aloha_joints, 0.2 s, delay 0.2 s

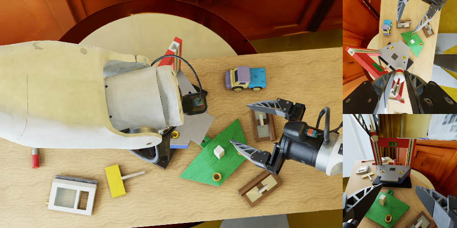R joints -90 -35 41 -79 35 -29 24, 330 -164 192, 50 78 -37, 84 -54 1, 78. L joints -7 -68 36 -112 -85 51 14, 331 8 306, 17 -11 -98, -98 -6 -17, 22. Camera 110 14 1064, 29 -4 -96, -12 -99 0
[-0.116, -1.184, 0.626, -1.953, -1.487, 0.882, 0.237, 0.27, -1.577, -0.610, 0.722, -1.383, 0.612, -0.498, 0.414, 0.98]

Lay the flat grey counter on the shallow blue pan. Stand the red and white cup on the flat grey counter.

[-0.044, -1.716, 0.909, -1.299, -1.091, 0.658, -0.483, 0.00, -1.577, -0.610, 0.722, -1.383, 0.612, -0.498, 0.414, 0.97]
